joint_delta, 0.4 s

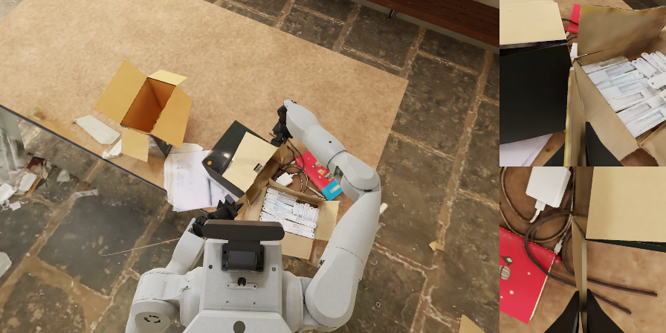R joints -74 -29 93 61 4 28 87, 675 -161 165, -24 -6 -97, 46 87 -17, 5. L joints -28 20 -16 -127 7 33 26, 360 31 160, 56 -70 -44, -72 -68 17, 6. Camera 50 -6 1447, 36 0 -93, 5 -100 1

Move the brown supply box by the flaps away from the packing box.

R504500497500501499483495 L499498502501495492493494
